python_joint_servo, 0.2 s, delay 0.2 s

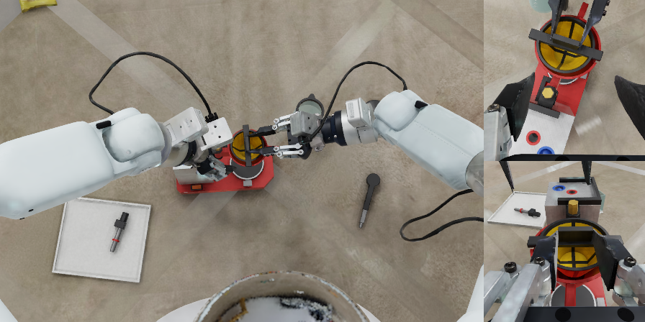R joints -7 58 -73 48 63 37 -51, 460 -36 181, 3 94 -34, 100 -4 -2, 30. L joints -20 -53 90 -93 -66 23 10, 441 14 211, 13 -49 -86, -96 -26 0, 70. Camera 102 24 1435, 25 -3 -97, -11 -99 0
right.servo_j([-0.126, 1.008, -1.280, 0.829, 1.100, 0.646, -0.897])
right.gripper.move(0.030)
left.servo_j([-0.353, -0.921, 1.567, -1.621, -1.148, 0.395, 0.168])
left.gripper.move(0.070)

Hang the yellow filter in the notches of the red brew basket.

right.servo_j([-0.127, 1.003, -1.273, 0.838, 1.095, 0.642, -0.896])
right.gripper.move(0.000)
